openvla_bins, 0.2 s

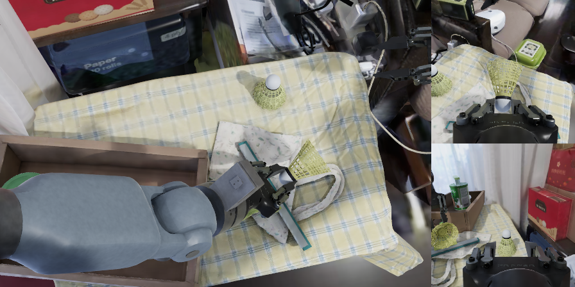R 279 -141 1024, -93 8 35, 5 -94 32, 49. L 125 56 1025, 58 -16 80, 55 79 -25, 27. Camera 1098, 0 -29 -96

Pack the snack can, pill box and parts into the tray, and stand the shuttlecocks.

128 128 128 128 128 128 123 127 128 130 128 128 128 42
